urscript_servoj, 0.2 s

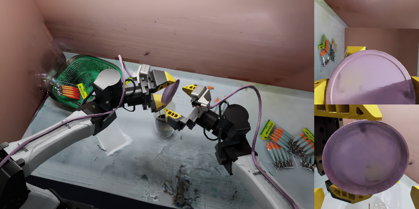R joints 24 91 55 34 -40 0, 376 -26 279, 44 90 -1, 90 -44 -1, 94. L joints -25 94 67 24 40 -90, 391 3 305, 41 -91 -5, 5 -3 100, 88. Camera 59 -28 799, 49 10 -87, 20 -98 0
servoj([0.4144, 1.5833, 0.9668, 0.6016, -0.7001, -0.0016]) # right
rq_move(1) # right
servoj([-0.4448, 1.6482, 1.1689, 0.4214, 0.7058, -1.5697]) # left
rq_move(19) # left

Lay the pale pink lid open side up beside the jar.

servoj([0.4276, 1.6171, 1.0053, 0.5899, -0.7043, 0.0032]) # right
rq_move(0) # right
servoj([-0.4466, 1.6472, 1.1652, 0.4215, 0.7123, -1.5734]) # left
rq_move(130) # left
